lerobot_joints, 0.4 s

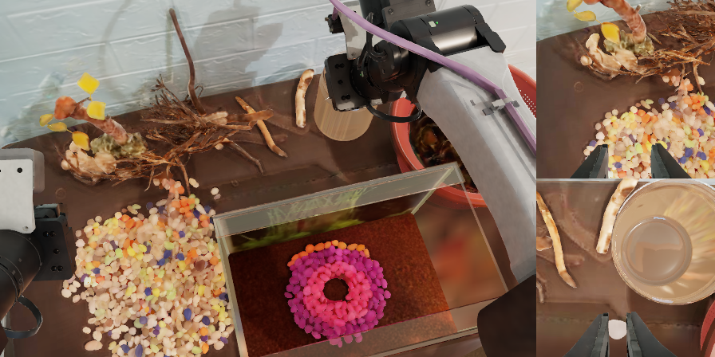R joints 4 116 110 -58 -4 3, 489 -186 187, 43 9 -90, 5 -100 -8, 9. L joints -2 75 66 -37 6 6, 371 204 236, 68 -12 -72, -17 -99 0, 21. Camera 150 0 754, 37 -8 -92, -22 -98 0
{"right_j1.pos": 3.7, "right_j2.pos": 116.0, "right_j3.pos": 109.6, "right_j4.pos": -57.9, "right_j5.pos": -3.9, "right_j6.pos": 2.7, "right_grip.pos": 10, "left_j1.pos": -1.6, "left_j2.pos": 75.3, "left_j3.pos": 66.3, "left_j4.pos": -37.3, "left_j5.pos": 5.9, "left_j6.pos": 6.0, "left_grip.pos": 24}

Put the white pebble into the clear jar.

{"right_j1.pos": 1.9, "right_j2.pos": 122.0, "right_j3.pos": 117.6, "right_j4.pos": -58.8, "right_j5.pos": -3.0, "right_j6.pos": 2.8, "right_grip.pos": 6, "left_j1.pos": -1.6, "left_j2.pos": 75.3, "left_j3.pos": 66.4, "left_j4.pos": -37.3, "left_j5.pos": 5.9, "left_j6.pos": 6.0, "left_grip.pos": 25}
